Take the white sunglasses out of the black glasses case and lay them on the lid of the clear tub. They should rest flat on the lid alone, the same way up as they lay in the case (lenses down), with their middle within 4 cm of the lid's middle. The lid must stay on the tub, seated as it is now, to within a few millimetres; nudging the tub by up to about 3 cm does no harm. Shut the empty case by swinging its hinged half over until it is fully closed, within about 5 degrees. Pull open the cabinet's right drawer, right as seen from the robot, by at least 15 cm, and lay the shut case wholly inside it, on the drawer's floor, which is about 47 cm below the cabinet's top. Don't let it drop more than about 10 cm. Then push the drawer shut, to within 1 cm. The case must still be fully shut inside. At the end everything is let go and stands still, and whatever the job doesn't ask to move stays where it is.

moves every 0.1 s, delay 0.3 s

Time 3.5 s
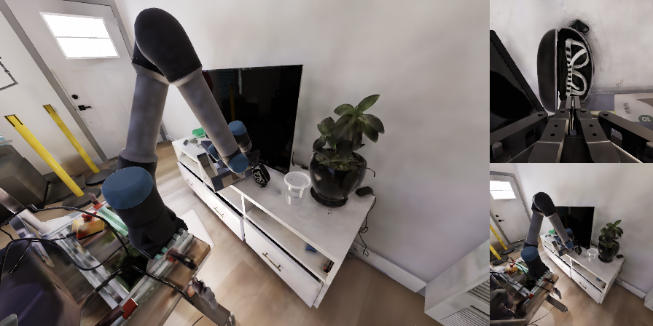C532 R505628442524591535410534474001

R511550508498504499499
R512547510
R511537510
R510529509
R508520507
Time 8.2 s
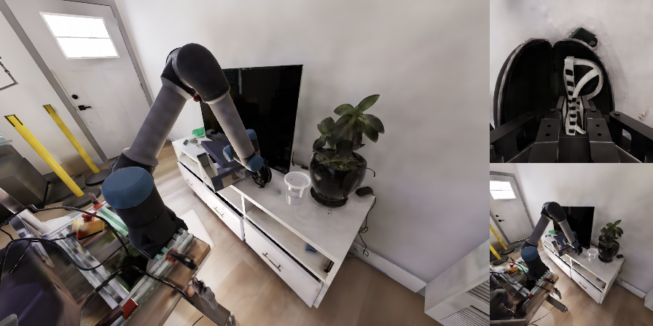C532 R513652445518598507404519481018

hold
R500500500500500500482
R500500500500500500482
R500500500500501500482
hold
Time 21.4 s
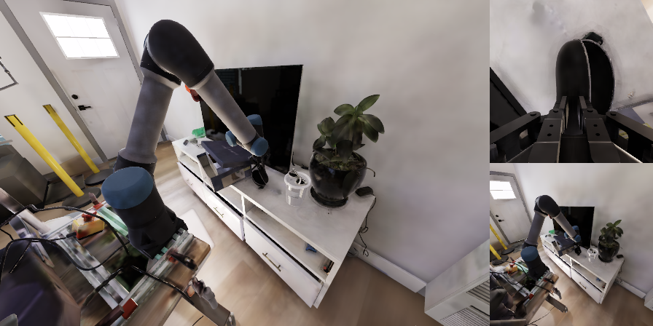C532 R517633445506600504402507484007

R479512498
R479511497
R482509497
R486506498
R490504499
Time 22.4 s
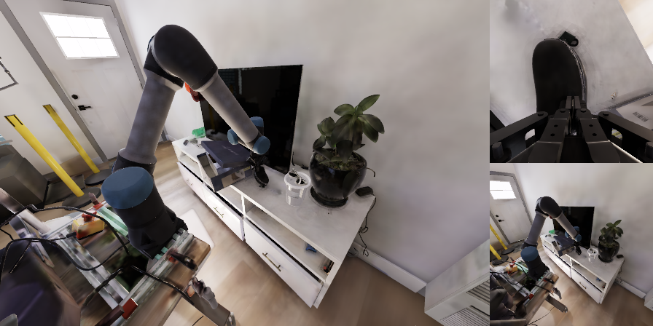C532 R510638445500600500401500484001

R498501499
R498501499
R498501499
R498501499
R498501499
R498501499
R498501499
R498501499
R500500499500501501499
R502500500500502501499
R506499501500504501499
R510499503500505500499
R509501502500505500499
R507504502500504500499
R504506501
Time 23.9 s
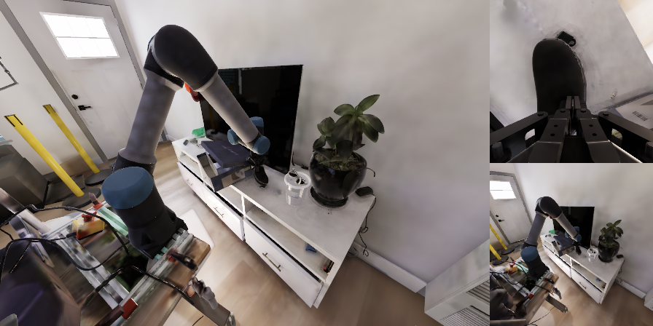C532 R511638445500600500401500485001

R502507500
R502506500
R501504500
R502503500
hold
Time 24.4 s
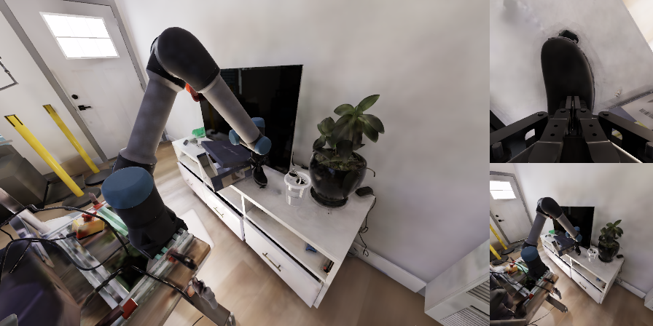C532 R512639445500600500401500488001

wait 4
R501496496
R502492492
R501486478501498500499
R500481465503495499499
R495485444507487497499
R490491427512480495499
R485497414515474493499
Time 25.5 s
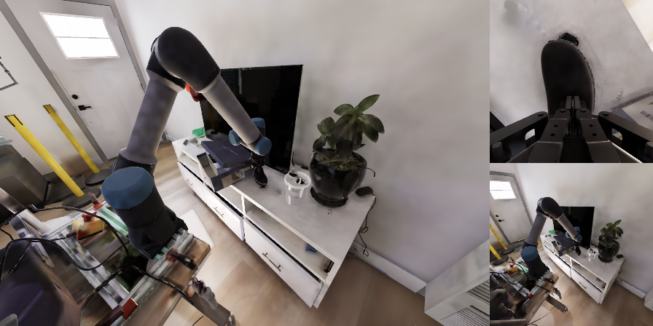C532 R512638443500600501401500488001

R482501406517471492499
R480503402518469491499
R479504401519468491499
R480506402520468491499
R481507402520469491499
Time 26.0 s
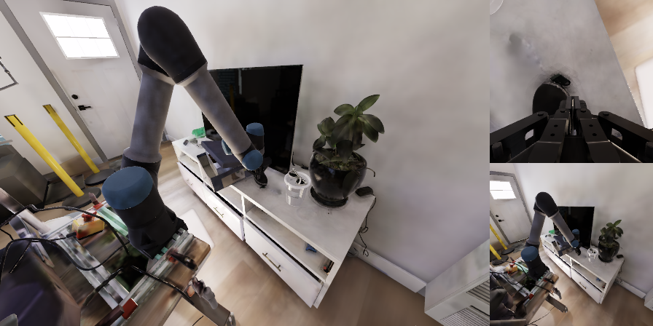C532 R509637419503599515407508465001

R491513406522471491514
R500519409524474491500
R516530414528478492510
R529540417530481493510
R539550423532484495510
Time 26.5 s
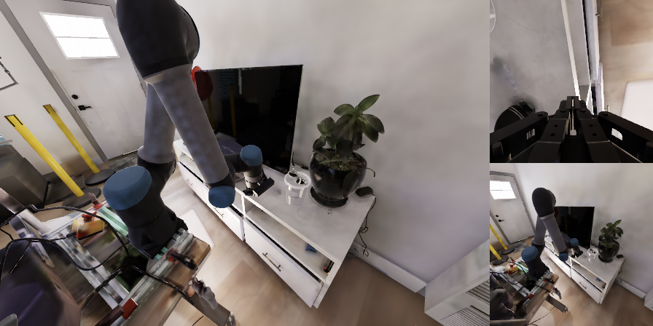C532 R504641389502593536424525440001

R546557426533487495500
R546566434532488495511
R543573440531490494513
R536582450529490493509
R530589458527491492505
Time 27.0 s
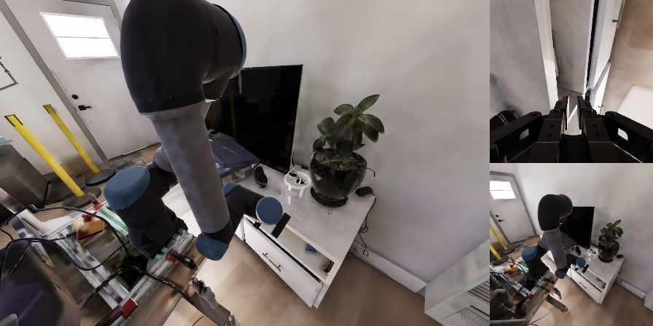C532 R514654366497577563438548438016

R523596467524492491500
R517602474522493490500
R511607481521493489500
R508610485520493489500
R505613488519494489500
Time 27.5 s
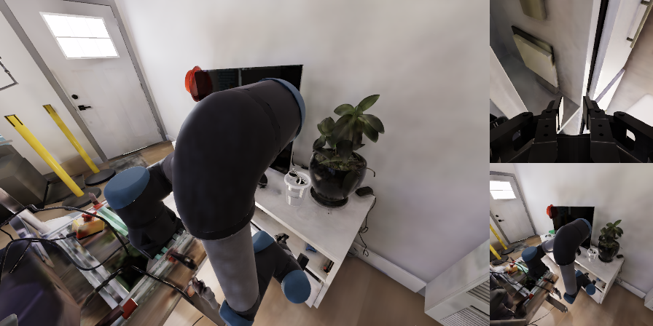C532 R524680353494557582448569449024

R504614489519494488500
R503612490518494488500
R503611490518494488500
R502599491516495490500
R502588492514496491500
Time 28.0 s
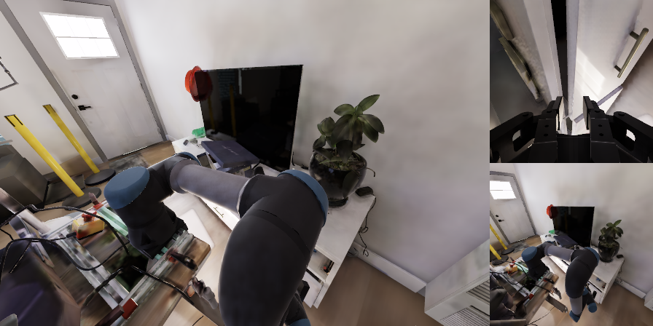C532 R527714349493540591461583461024

R501567494511497493500
R501550496508498495500
R501531497506499497500
R501518498503500498500
R501509498
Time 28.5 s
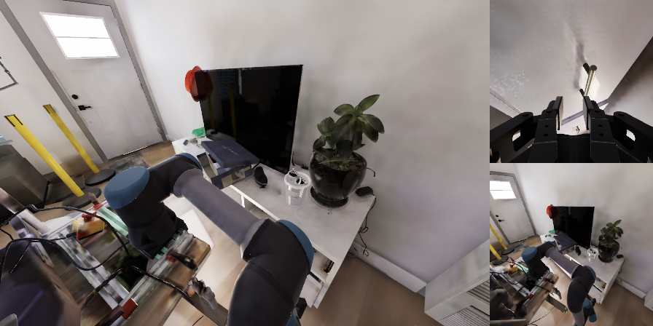C532 R527741347492527596471591472024

R501504498
R501501498
hold
hold
R500501503
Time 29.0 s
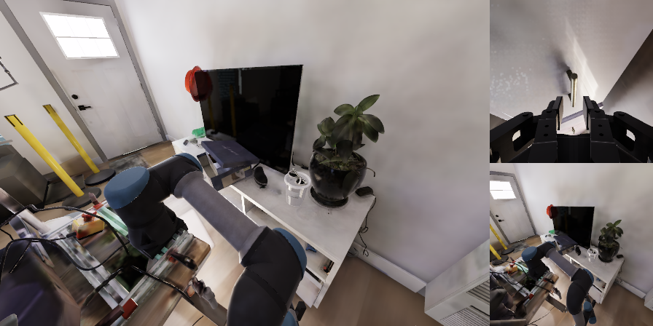C532 R528746346492525597473593474024

R499502508
R498506520
R497509532501499501500
R496510537
R495510539
R496508532
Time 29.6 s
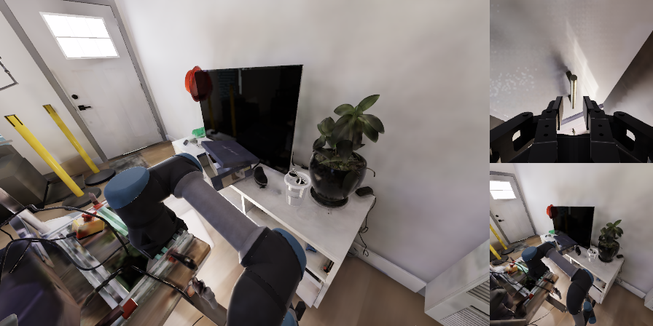C532 R528746348492524597473593475024

R497506526
R497504519
R498503514
R498502510500500500491
R499501507500500500491
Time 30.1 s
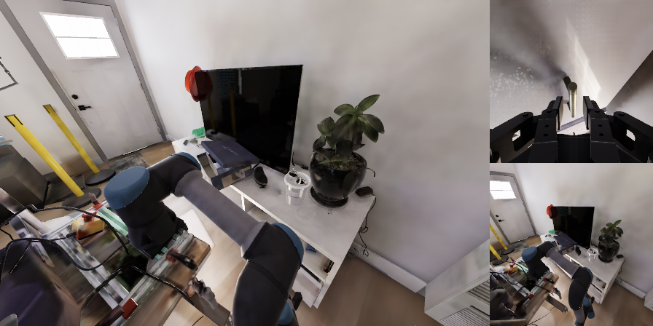C532 R527749358492523597472593475024

R498501505500500500485
R498500504500500500485
R498500503500500500482
R498500503500499500485
R499500502500499500489
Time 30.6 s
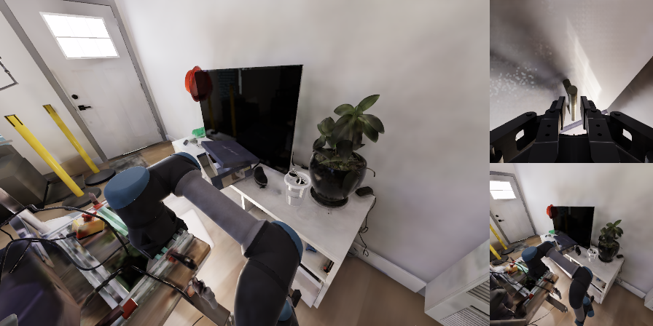C532 R527749359492523597472593475015

R498497499500499500490
R498497499500499500490
R498497499500499500490
R498498499
R498498500
R499498500
R499498500
R499498500
R499498500
R499498500
R499498500
R499498500
R499498500
R499498500
R497498498
R495498496
R485498487
R476498479
R464498468
R454498459
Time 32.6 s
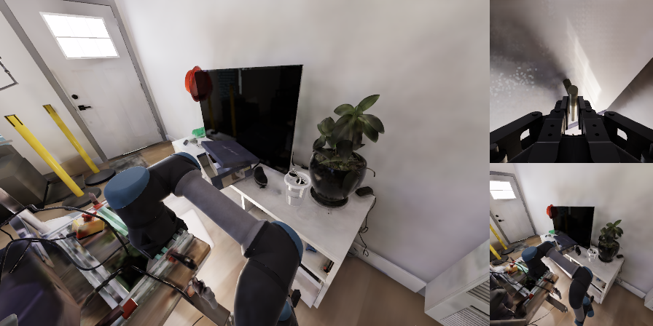C532 R526749359492524597473593475010

R448498453
R443498450
R443498449
R444497450
R449497455
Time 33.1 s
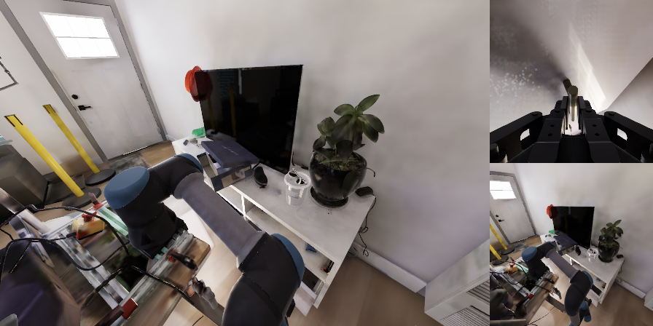C532 R514749348492524597473593475010

R455497460
R465497469
R474497477
R483497486
R489497492
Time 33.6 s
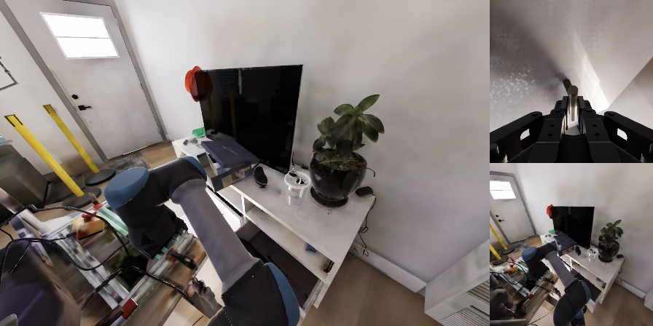C532 R499749334492524597473593475010

R494497495
R496497498
R497497499
R498497499
R498497499
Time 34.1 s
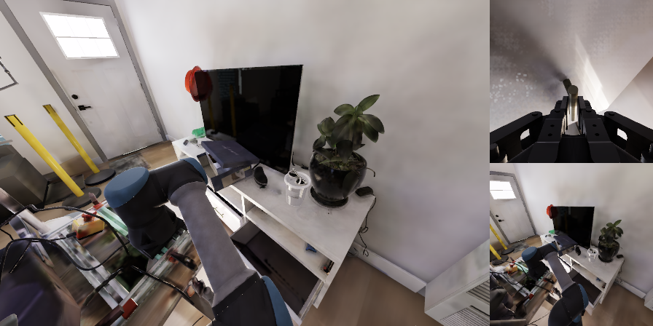C532 R496749331492524597473593475010

R498497499
R498497499
R498497500
R498497500
R498497500
R498497500
R498497500
R498497500500500501518
R498497500500500501518
R498497500500500501518
R498497500501500501518
R498496496499499503514
R499496491497498504500
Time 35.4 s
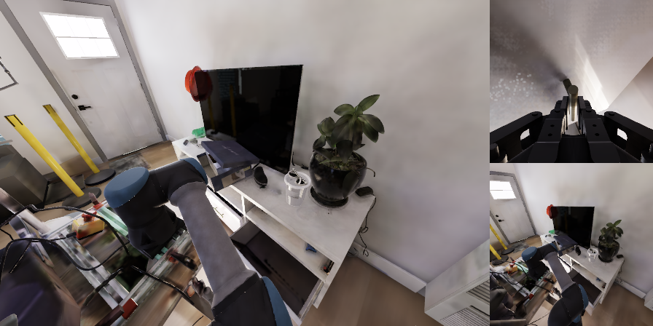C532 R495749331492524597473593475014

R500494481493497510500
R501492472489495514500
R507472467484497518500
R514453464481500519500
R519430469479504517500
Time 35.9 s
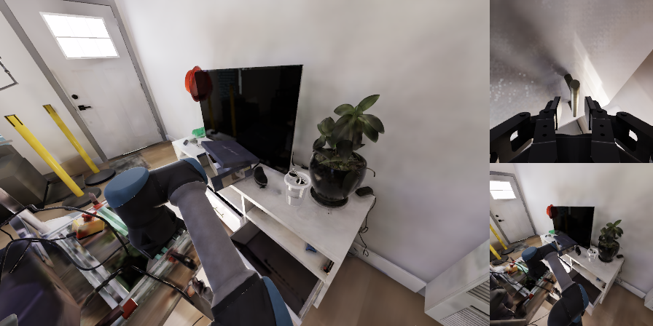C532 R494748329489526596468590472028

R522414474479506514500
R522401484480508510500
R521393492481509506500
R521390505481509504500
R521389515481509503500
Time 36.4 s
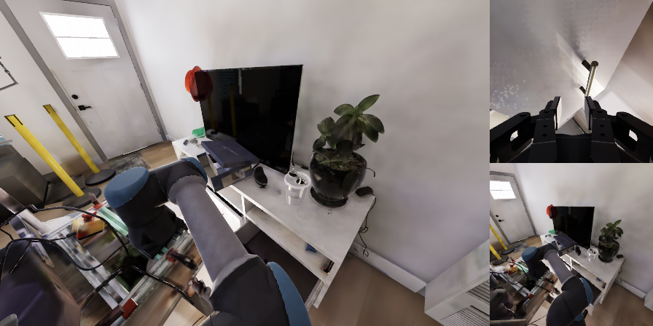C532 R499730320484541590451576457028

R521390526480509503505
R522392534480508503505
R522394542479508504509
R522395548478508504509
R522398553478508505510
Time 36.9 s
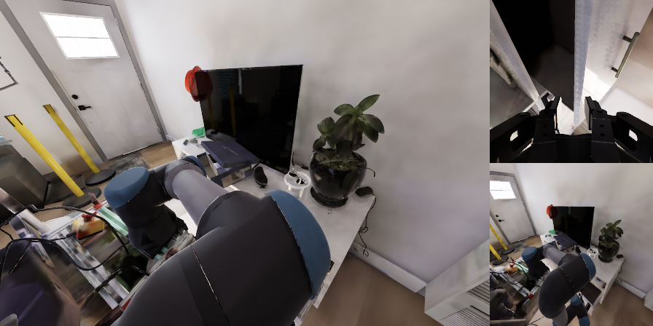C532 R504697323490558581443564448028

R521401557478508505508
R519407563478509505509
R518414567479511505508
R515423574480513506511
R513431579480515506510
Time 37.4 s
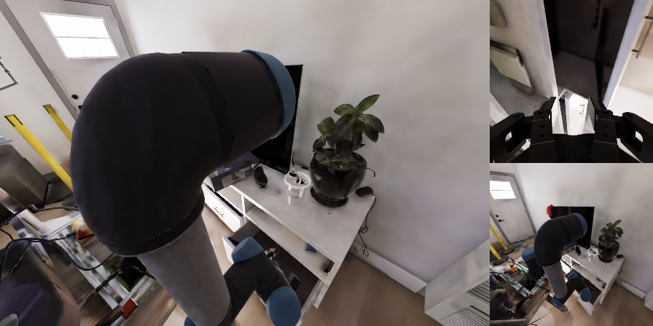C532 R511666338492574567435547440039

R509441586481517506514
R507449591482518506512
R504458597483520506515
R502465601483522506513
R500471605484523506515
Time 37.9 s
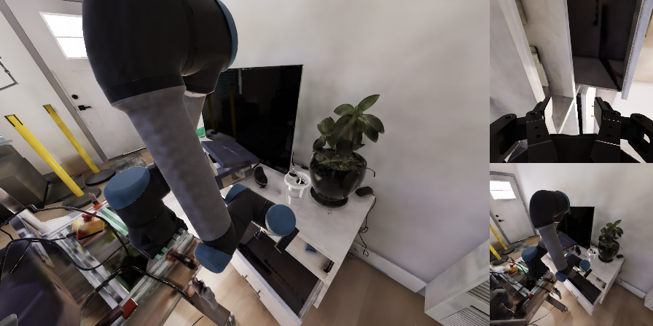C532 R514645361494586551424529442050

R499474608484524506513
R498476609485525506516
R499476611485525506513
R499477611485525506516
R499477611485524506513
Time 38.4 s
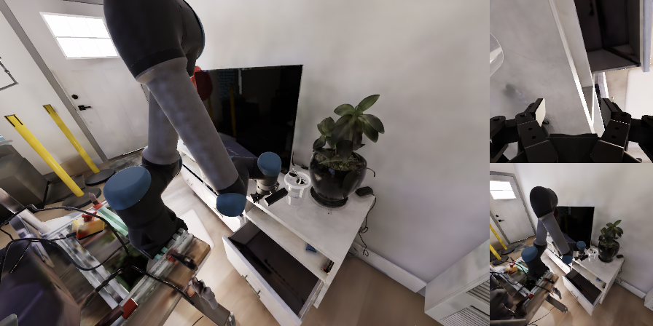C532 R513637392497593536410513458067

R499486605487521505512
R500494598489518504509
R501505582493512502505
R502514568496507501500
R503516550498504500500
